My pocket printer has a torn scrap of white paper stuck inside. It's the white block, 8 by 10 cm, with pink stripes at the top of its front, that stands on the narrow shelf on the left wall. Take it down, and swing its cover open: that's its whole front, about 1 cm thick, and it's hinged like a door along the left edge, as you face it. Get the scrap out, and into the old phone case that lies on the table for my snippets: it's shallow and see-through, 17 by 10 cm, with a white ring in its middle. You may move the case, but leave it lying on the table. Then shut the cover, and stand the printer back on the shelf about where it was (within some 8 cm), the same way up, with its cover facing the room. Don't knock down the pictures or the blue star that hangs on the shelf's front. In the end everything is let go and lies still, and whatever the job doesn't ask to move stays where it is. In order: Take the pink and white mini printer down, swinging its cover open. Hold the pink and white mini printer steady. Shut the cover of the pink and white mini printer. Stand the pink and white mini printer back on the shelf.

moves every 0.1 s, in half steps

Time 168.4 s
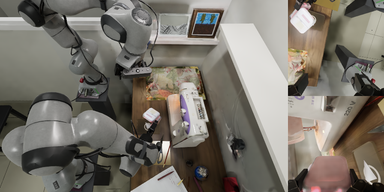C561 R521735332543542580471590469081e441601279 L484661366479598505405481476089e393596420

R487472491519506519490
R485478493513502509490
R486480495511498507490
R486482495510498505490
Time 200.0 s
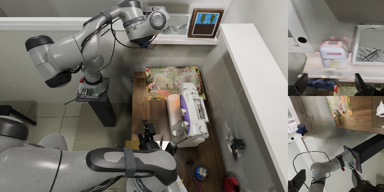C561 R500679310471541587475584452088e415595257 L513655454496567574600502504089e405622358

done
